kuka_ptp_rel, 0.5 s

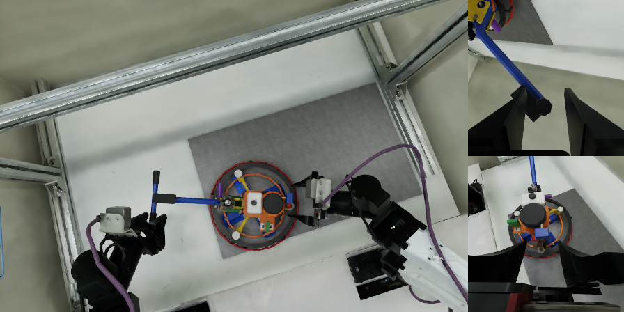R joints 25 62 28 4 -38 -16, 230 -88 142, 36 85 -39, 91 -41 -4, 71. L joints 6 55 43 -23 30 0, 286 252 196, 77 -43 -47, 32 90 -29, 46. Camera 233 70 956, 18 -5 -98, -28 -96 0

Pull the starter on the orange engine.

R: PTP_REL {A1 -2.99, A2 -0.50, A3 7.12, A4 -15.13, A5 -1.36, A6 -6.26}
R: GRIP(46.2)
L: PTP_REL {A1 -0.16, A2 0.30, A3 0.41, A4 -0.51, A5 -0.29, A6 0.03}
L: GRIP(0.4)
